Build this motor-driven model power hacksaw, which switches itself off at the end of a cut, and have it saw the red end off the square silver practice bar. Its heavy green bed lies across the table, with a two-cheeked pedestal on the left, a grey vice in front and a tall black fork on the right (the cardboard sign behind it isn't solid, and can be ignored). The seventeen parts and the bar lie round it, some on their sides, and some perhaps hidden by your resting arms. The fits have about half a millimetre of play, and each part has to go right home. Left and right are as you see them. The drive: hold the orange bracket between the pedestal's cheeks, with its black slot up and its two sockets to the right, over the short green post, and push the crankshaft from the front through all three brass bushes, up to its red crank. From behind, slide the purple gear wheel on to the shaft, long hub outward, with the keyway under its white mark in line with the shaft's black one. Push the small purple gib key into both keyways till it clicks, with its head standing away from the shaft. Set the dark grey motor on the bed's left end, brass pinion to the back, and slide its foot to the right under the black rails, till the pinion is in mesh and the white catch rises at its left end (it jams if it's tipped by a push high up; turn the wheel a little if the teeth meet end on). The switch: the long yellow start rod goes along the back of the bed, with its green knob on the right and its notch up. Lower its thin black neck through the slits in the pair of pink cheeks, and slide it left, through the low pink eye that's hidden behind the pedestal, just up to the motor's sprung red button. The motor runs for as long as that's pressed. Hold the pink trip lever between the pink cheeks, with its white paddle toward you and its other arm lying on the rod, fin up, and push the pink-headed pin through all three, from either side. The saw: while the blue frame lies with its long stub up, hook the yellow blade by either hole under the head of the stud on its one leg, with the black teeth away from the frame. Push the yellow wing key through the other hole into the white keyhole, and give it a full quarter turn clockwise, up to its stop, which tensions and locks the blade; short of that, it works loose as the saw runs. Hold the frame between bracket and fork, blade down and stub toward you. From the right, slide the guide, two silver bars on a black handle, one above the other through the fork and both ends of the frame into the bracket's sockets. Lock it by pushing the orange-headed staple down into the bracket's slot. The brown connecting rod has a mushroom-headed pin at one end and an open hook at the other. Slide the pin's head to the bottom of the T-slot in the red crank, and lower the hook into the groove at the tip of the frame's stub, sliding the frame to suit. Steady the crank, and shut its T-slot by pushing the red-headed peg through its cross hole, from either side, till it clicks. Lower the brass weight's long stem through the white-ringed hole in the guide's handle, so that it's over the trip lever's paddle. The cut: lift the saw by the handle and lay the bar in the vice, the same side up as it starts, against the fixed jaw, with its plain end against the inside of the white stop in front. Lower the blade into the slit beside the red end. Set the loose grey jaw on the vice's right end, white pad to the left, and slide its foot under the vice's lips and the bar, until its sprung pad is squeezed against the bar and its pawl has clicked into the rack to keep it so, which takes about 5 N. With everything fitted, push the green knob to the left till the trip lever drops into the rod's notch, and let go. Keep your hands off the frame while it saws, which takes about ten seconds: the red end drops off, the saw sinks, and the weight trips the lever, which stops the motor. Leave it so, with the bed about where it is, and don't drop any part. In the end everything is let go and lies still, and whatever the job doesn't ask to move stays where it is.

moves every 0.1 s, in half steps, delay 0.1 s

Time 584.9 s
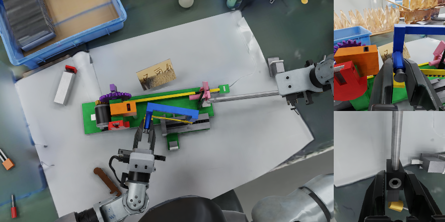C580 R573691297482598497485500599020e579633254 L485677277514504599599508486014e438665211

R499494504
R500500500
R501502498
hold
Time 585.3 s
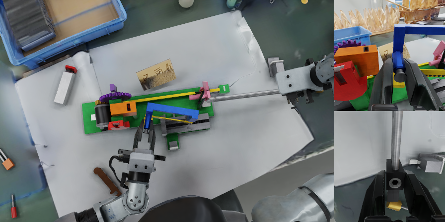C580 R573691297481598497485500599020e579633254 L485677277514504599599508486014e438665211

hold
hold
hold
hold
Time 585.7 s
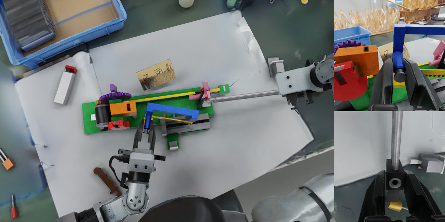C580 R573691297482598497484500599020e579633254 L485677277514504599599508486014e438665211

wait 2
R499492504501502498490
R498484506
R499488504
R499494502
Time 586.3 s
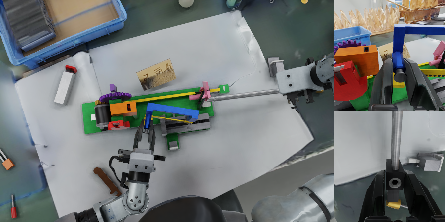C580 R573689298482598498485500599020e579633254 L485677277514504599599508486014e438665211

hold
hold
hold
hold
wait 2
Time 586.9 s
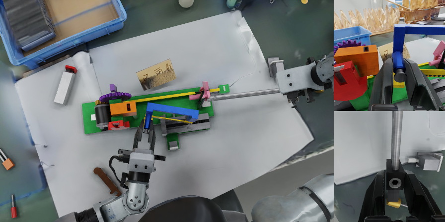C580 R573689298483598498485500599020e579632254 L485677277514504599599508486014e438665211

hold
R498500499
R496502499
R492502498
R494502498
R494502498
